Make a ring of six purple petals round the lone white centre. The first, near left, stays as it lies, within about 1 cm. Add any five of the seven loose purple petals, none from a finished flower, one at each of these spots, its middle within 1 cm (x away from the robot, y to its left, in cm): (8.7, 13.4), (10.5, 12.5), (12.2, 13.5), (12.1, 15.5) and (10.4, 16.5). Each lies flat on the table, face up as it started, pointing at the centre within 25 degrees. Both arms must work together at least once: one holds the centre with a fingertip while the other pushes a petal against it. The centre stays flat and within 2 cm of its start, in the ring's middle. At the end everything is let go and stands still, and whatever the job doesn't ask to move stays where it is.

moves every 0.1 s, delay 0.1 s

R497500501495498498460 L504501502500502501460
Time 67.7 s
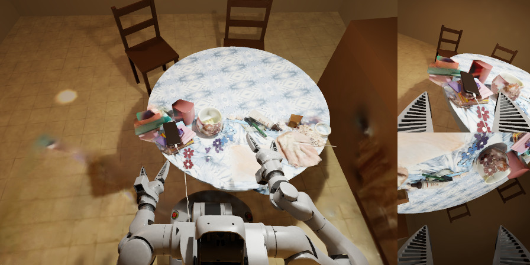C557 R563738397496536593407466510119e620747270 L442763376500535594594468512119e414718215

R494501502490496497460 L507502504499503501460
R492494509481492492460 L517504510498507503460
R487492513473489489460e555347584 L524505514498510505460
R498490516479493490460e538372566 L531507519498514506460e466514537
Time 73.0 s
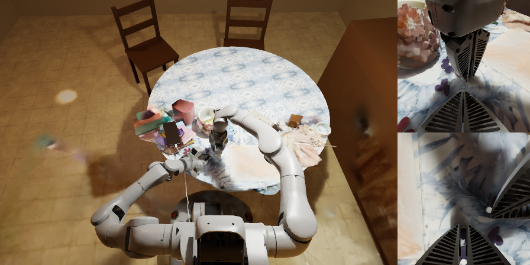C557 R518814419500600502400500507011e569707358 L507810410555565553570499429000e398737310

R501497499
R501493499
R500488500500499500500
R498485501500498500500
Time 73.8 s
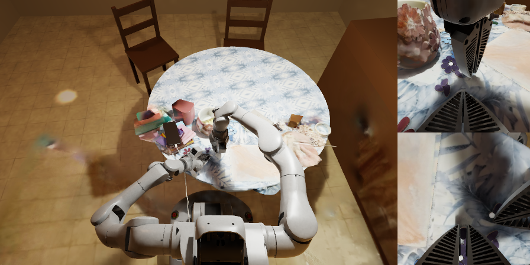C557 R520809419501600503403501476011e566704358 L507810410555565553570499429000e398737310

R488495487498461501500
R488496488498459501500
R489495488498454500500e500471503
R491496487498450499500e507465504
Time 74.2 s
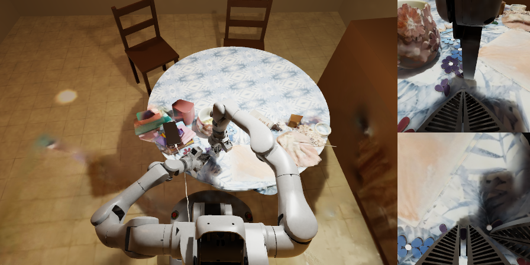C557 R518810415499600502423501436011e560700359 L507810410555565553570499429000e398737310

R491497487498446499500e511464504
R491497485498445499500e513467503
R492499485498452499500e512474501
R492500489498465500500
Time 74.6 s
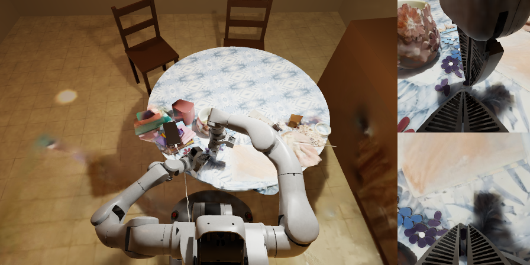C557 R516811411501600500481501402011e563691360 L507810410555565553570499429000e398737310

R494502497500479501500
R495503498500487501500
R499501500500494500500
hold
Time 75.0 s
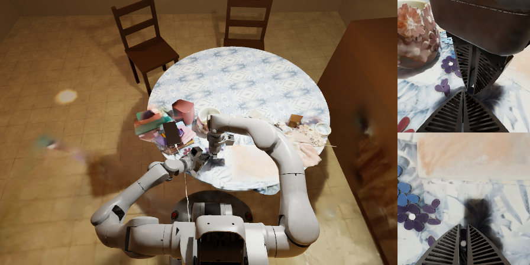C557 R515812410500600500502500400011e565688360 L507810410555565553570499429000e398737310

R499498501
R500498501
R500498502
hold
hold
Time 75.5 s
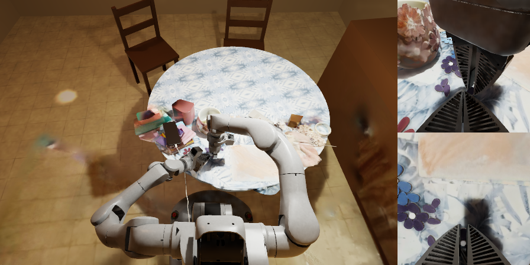C557 R514812410500600500503500400011e565688360 L507810410555565553570499429000e398737310

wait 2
R499502501 L501501502
R498505501 L502503504
R499507499 L502504503
R500508497 L502504503
